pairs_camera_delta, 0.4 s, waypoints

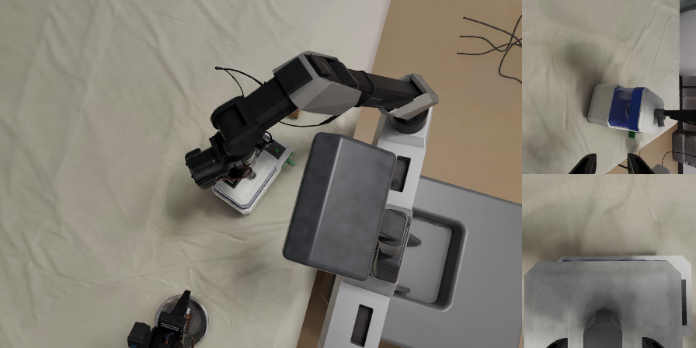R -40 -18 859, -1 17 99, 58 -80 14, 46. L -148 248 756, 21 -61 76, 19 -74 -65, 20. Camera 1062, 0 -18 -98

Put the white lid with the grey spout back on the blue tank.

R: position x=+19 y=+9 z=-36 rotation rx=-0.2 ry=+0.0 rz=-0.4 grip=+14 | L: position x=+1 y=-1 z=-1 rotation rx=-0.2 ry=+0.4 rz=-0.2 grip=+1
